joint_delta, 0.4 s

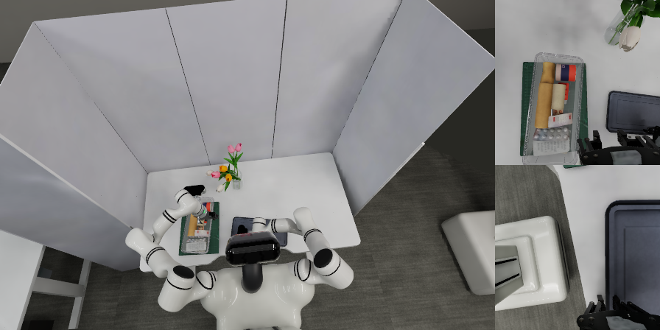R joints 57 119 -157 -60 -126 -61 178, 234 -47 13, 1 -1 -100, 98 -19 1, 18. L joints -44 -83 110 98 114 94 -227, 330 184 232, 10 -14 -98, -5 -99 14, 34. Camera -110 15 1469, 50 -3 -86, -11 -99 -2

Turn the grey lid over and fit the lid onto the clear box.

R501499501499502499501490 L500500500500500500500501
